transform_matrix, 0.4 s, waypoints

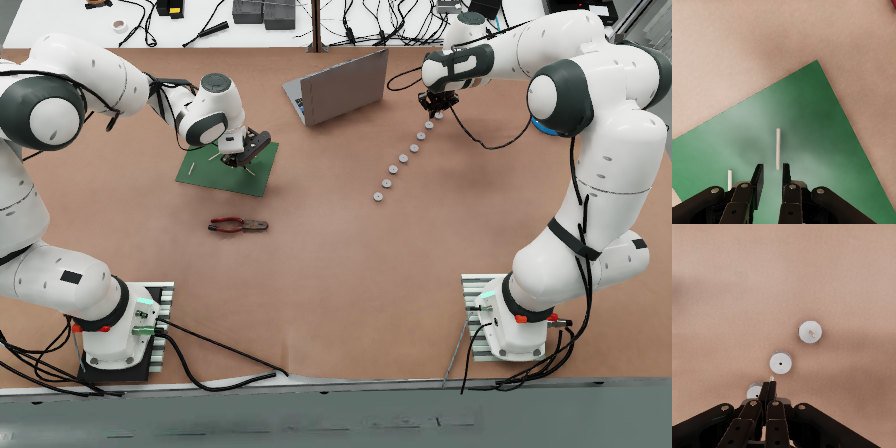R 608 -380 78, -1 2 -100, -3 -100 -2, 3. L 456 230 35, 0 0 -100, -75 67 0, 22. Camera -222 -25 1076, 40 -3 -91, -3 -100 2
right matrix: 1.000 -0.025 -0.009 0.608 -0.025 -0.999 0.020 -0.380 -0.009 -0.020 -1.000 0.078; gripper: 0.003
left matrix: -0.667 -0.745 0.001 0.456 -0.745 0.667 -0.005 0.230 0.003 -0.004 -1.000 0.035; gripper: 0.022

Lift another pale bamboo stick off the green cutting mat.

right matrix: 1.000 -0.010 -0.007 0.614 -0.010 -1.000 0.001 -0.388 -0.007 -0.001 -1.000 0.065; gripper: 0.000
left matrix: -0.667 -0.745 -0.002 0.453 -0.745 0.667 -0.001 0.234 0.002 0.001 -1.000 0.031; gripper: 0.021
